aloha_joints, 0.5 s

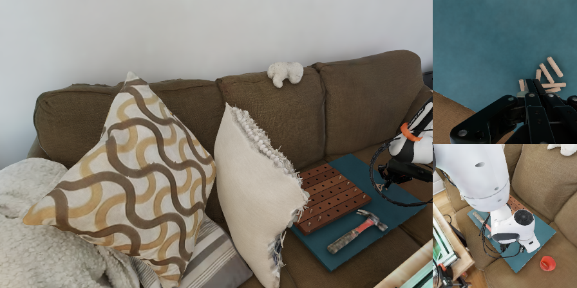R joints -39 62 -1 -115 -9 180 22, 404 -318 78, 2 -3 -100, 80 61 0, 4. Camera 1 733 880, 70 -37 -60, -43 -90 5
[-0.679, 1.080, -0.010, -2.015, -0.155, 3.138, 0.387, 0.04]

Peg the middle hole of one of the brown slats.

[-0.607, 1.083, -0.017, -1.930, 0.063, 3.022, 0.689, 0.00]
